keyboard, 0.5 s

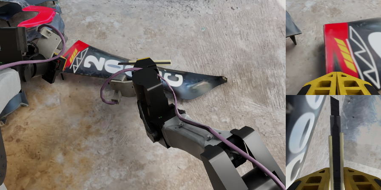R 63 734 431, -5 38 92, -27 -89 36, 15. L -177 774 462, 44 68 59, 83 -6 -55, 0. Camera 856, 7 91 42, 100 -8 0

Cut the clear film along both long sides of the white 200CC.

R> a56 r6 s27 i6 q6 l5 x15 L> d1
